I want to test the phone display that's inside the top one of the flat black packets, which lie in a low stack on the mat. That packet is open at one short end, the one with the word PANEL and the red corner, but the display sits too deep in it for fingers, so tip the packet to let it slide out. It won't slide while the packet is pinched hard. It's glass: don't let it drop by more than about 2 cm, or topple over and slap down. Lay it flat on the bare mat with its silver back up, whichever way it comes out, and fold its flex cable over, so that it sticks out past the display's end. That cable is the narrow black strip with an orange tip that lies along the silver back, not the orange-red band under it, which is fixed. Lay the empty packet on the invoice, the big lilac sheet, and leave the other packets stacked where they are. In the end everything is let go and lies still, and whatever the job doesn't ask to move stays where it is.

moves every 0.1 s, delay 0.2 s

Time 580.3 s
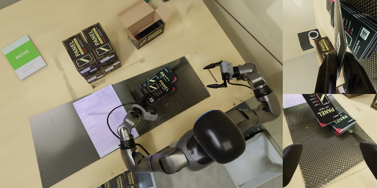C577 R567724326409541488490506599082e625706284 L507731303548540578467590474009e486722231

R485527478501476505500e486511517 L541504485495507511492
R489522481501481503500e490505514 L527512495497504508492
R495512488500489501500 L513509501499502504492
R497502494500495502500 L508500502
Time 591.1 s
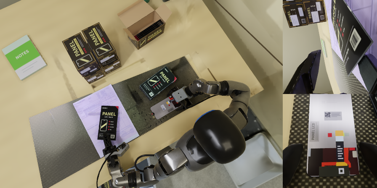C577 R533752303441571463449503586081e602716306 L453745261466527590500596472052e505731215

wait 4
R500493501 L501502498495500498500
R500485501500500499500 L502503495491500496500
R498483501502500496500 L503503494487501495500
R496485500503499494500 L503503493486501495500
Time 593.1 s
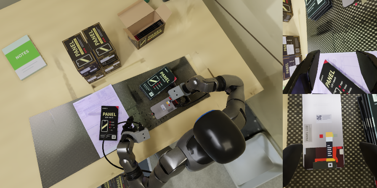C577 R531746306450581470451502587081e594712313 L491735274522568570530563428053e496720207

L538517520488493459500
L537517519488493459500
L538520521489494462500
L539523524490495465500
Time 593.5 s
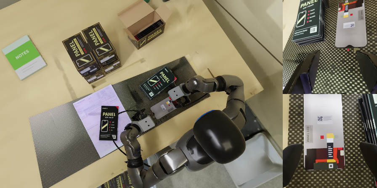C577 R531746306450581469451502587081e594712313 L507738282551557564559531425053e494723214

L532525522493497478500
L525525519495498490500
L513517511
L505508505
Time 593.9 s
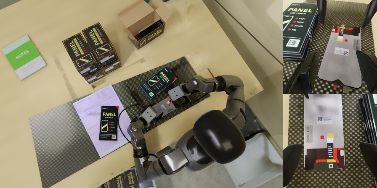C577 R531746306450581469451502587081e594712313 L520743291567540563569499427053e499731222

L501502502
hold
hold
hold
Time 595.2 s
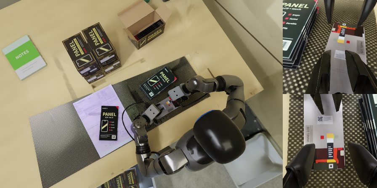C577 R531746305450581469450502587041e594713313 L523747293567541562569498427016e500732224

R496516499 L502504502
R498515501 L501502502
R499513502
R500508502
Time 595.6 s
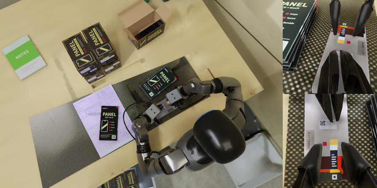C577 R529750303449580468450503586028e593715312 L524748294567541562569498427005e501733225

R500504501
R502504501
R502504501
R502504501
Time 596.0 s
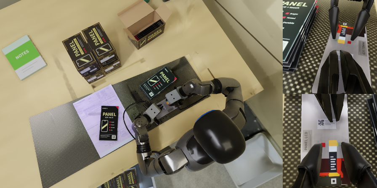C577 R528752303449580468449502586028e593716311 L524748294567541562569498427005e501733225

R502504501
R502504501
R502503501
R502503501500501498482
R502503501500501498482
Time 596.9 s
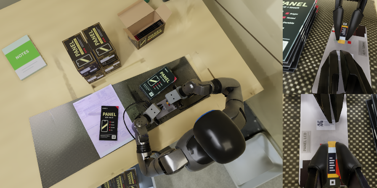C577 R528752303448580469449501586011e593716311 L524748294567541562569498427005e501733225

R502499500498500501500
R502495500497500503500
R502491501493501511500
R502487502489501517500
R501483502488500523500
R499479503488499526500
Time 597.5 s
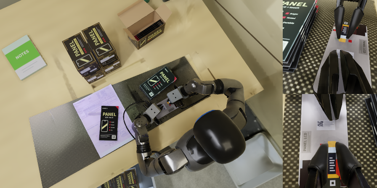C577 R529752303445577467450502587011e595716310 L524748294567541562569498427005e501733225

R499478504489498527500
R499477506489499528500
R501478507489499527500 L509500504
R502479507489500527500 L518501509
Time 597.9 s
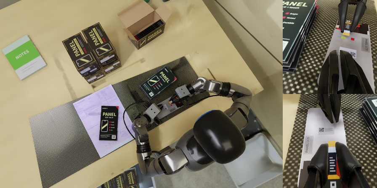C577 R531750304427551455450505587011e606719302 L524748294567541562569498427005e501733225

R503482507491500524500 L526501513
R504484506492500521500 L528502514
R503487505496500514500 L527503512
R501490504499501508500 L525504510
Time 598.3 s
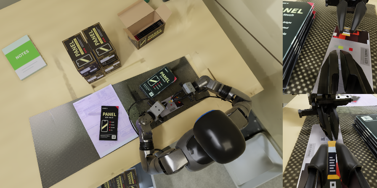C577 R532747305416523450449504586011e607724296 L530748298567540562569498427005e503734228

R500492502500500504500 L515503506
R499493501500500503500 L507502502
R499493501500500503500 L502501499
R499493501500500503500
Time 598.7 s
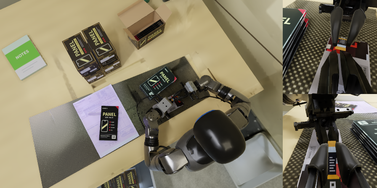C577 R533746305415516450450502586011e607725295 L537748301567540562569498427005e506736232

R499494500
R499496500
R499497500
hold
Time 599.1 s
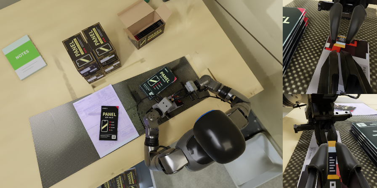C577 R532745306415514450450502586011e607725295 L537748301567541562569498427005e506736232

hold
hold
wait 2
R500500499500500500540
R500500500500500500540
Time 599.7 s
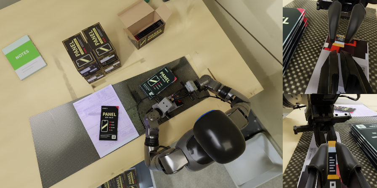C577 R532744306415514450450501586011e607725295 L538748301567541562569498427005e506736232

R500501500500500500540
R501501500500500500537
R501501500500500500524
R500501500500500500509
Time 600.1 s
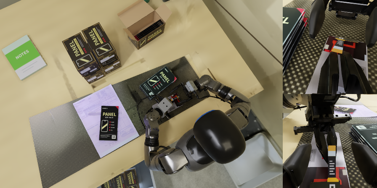C577 R532744306415513450449501586065e606725295 L538748301567541562569498427005e506736232

hold
hold
hold
R509491505
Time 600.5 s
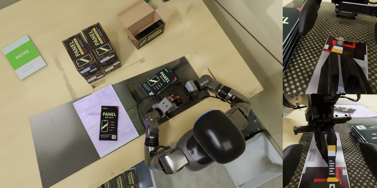C577 R532744306415513450449501586081e607724295 L538748301567541562569498427005e506736232

R518482510
R531470518501508494500 L507497504
R538465523503515490500 L514494509
R541461526505522486500 L521491512
R538458528507525485500 L523491513
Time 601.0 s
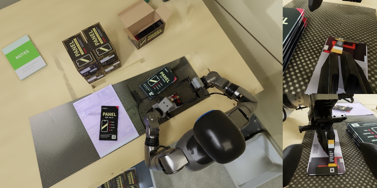C577 R542739310413520455454503589081e614717294 L539748302567541562569498427005e507736233

R529462524507521488500 L525492513
R519465522508515493500e511477482 L526493514
R508476516507508498500e505495490 L524495512
R504489509504504498500 L521497511
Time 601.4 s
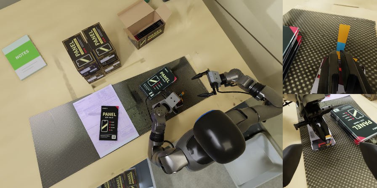C577 R558728317410540480481506598081e626697288 L547744307567541562569498427005e510737239

R501497503 L512500506
R501500502 L505501503
L501501501
hold
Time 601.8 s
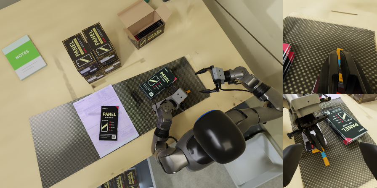C577 R559724320410542486486501599081e627696286 L553743310567541562569498427005e513737244

hold
hold
L494492497500500500540
L487484492500500500540
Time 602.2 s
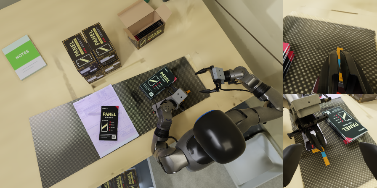C577 R559724320410542486486502599081e627696286 L553743310567542562569498427005e513737244

L475474486501500499540
L468469482501500499540
L462469479501500499531
L459470477500500499515
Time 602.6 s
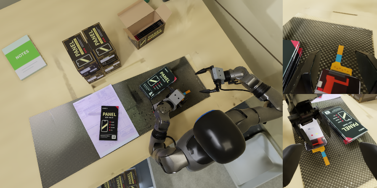C577 R559724320410542486486502599081e627696286 L547738307566542562569499428058e510736243

L456473476
L456473476
L464479480
L472483484
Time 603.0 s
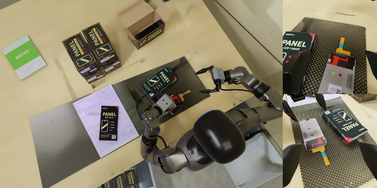C577 R559724320410542486486502599081e627696286 L533728299566542562569498427081e501733240

L484491491
L491496496
L496499499
L497500499
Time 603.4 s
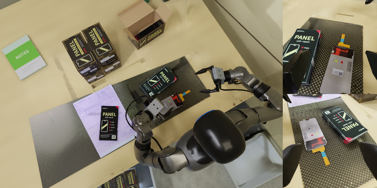C577 R559724320410542486486502599081e627696286 L525723295567541562569498427081e496731237

L497500499
L497500500
L498500500
hold
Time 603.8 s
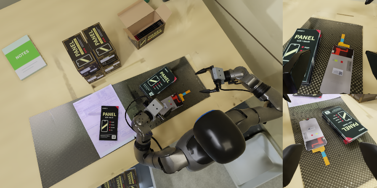C577 R559724320410542486486502599081e627696286 L525723294567541562569498427081e496731237

hold
hold
hold
hold
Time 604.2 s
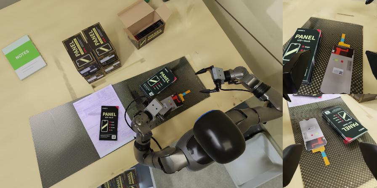C577 R559724320410542486486502599081e627696286 L524723294567541562569498428081e496731237

hold
hold
hold
hold
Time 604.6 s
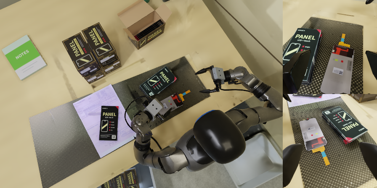C577 R559724320410542486486502599081e627696286 L524723294567541562569498428081e496731237

hold
hold
hold
hold
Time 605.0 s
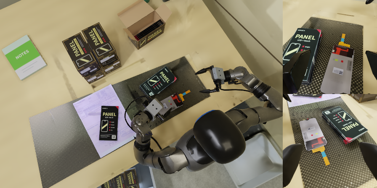C577 R559724320410542486486502599081e627696286 L524723294567541562569498428081e496731237

done
